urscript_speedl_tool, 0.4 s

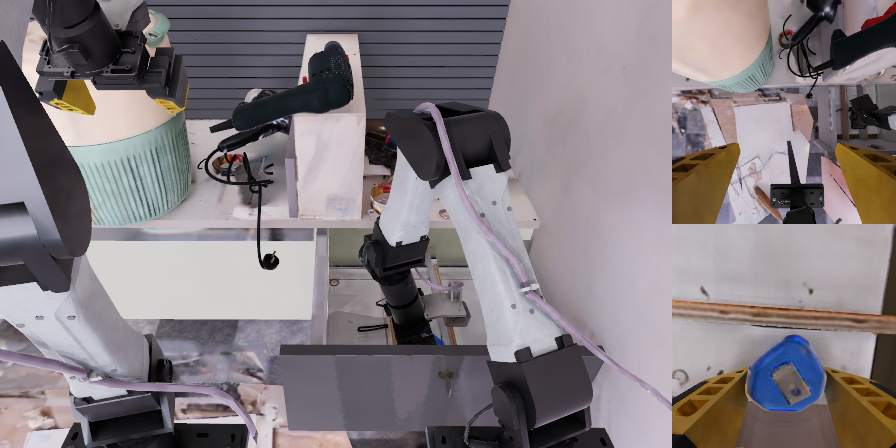R 157 713 551, 35 94 0, 8 -3 -100, 67. L -248 237 535, 2 88 47, 100 -1 -2, 94. Camera 544, 0 62 79, 100 0 0

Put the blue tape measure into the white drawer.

speedl(in_tool([0.000, 0.002, 0.000, 0.00, -0.01, -0.01]), a=5) # right
rq_move(184) # right
speedl(in_tool([0.000, 0.000, 0.000, 0.00, 0.00, 0.00]), a=5) # left
rq_move(0) # left
